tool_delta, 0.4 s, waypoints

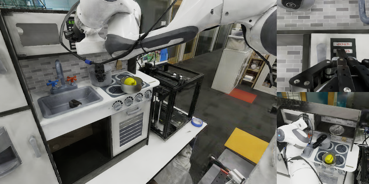R -256 128 661, -53 50 69, -80 -1 -60, 1. Camera 904, 2 48 87, 100 -5 0

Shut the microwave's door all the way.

R492505513499501498499
